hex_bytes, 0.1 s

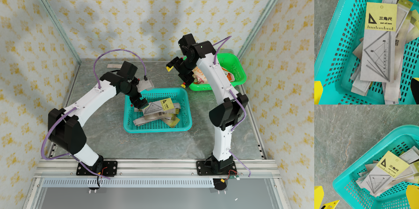R 102 624 520, -30 92 23, 67 38 -63, 93. L -72 685 440, 46 86 23, 40 3 -91, 93. Camera 855, 0 87 50, 100 0 0

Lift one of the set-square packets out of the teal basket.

8058027FD8008008000008238158097E97F5820000
